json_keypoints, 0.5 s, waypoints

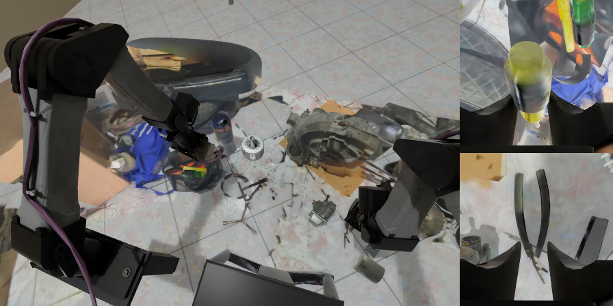R 311 -280 58, 50 -21 -84, -39 -92 1, 33. L 382 337 208, 18 7 -98, -96 22 -16, 34. Camera 83 -15 821, 43 27 -86, 29 -94 -15
{"right": {"points": [251.4, -253.9, 158.9, 321.7, -255.0, 58.0, 301.0, -304.3, 58.3]}, "left": {"points": [360.0, 328.8, 325.7, 356.1, 343.4, 203.6, 408.0, 331.5, 212.5]}}

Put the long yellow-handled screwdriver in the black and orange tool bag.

{"right": {"points": [251.2, -254.1, 158.8, 321.3, -255.7, 57.9, 300.7, -304.7, 58.3]}, "left": {"points": [351.4, 331.5, 320.7, 360.6, 342.4, 201.2, 379.9, 338.1, 204.0]}}
